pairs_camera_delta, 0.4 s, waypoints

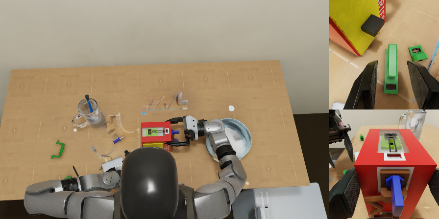R 9 84 975, -99 8 9, -4 -91 41, 72. L -74 205 972, 62 -13 77, 55 77 -32, 35. Camera 1046, 1 -39 -92

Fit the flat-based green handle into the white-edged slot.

R: position x=+0 y=+0 z=+0 grip=-40 | L: position x=+15 y=+8 z=+34 rotation rx=-0.3 ry=+0.7 rz=+0.9 grip=-7
